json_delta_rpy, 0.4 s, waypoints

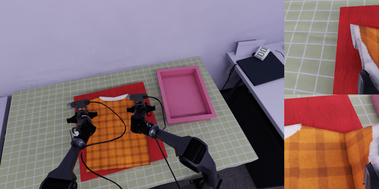R 461 -100 150, 71 -29 -63, -25 -95 16, 12. L 486 228 143, 69 23 -68, 13 -97 -19, 12. Camera 10 16 1015, 50 -13 -86, -24 -97 0

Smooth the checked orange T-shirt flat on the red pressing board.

{"right": {"position": {"x": -3.7, "y": 47.8, "z": 0.3}, "rotation": {"roll": -5.1, "pitch": 0.7, "yaw": 3.9}, "grip": 0.00}, "left": {"position": {"x": -0.5, "y": -47.6, "z": 8.2}, "rotation": {"roll": 4.3, "pitch": -0.5, "yaw": -1.6}, "grip": 0.00}}
